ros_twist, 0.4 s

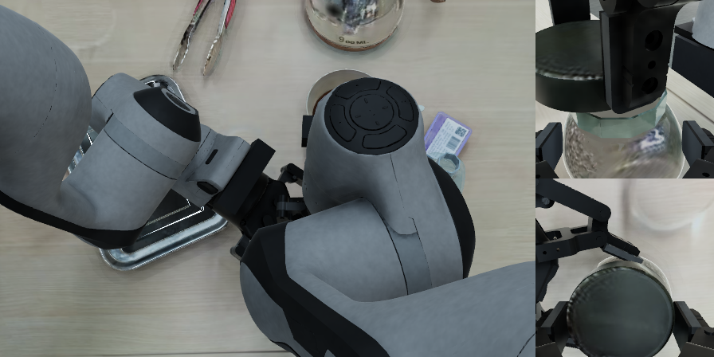R 327 -115 123, 1 -1 -100, -5 -100 1, 64. L 320 -102 60, -48 -79 -37, -85 52 0, 77. Camera 113 -34 893, 34 0 -94, -1 -100 0

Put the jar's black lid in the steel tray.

right_twist: {linear: {x: -0.001, y: -0.001, z: -0.001}, angular: {x: 0.01, y: 0.00, z: 0.01}}
right_gripper: {position: 0.024}
left_twist: {linear: {x: 0.000, y: 0.000, z: 0.000}, angular: {x: 0.00, y: 0.00, z: 0.00}}
left_gripper: {position: 0.037}
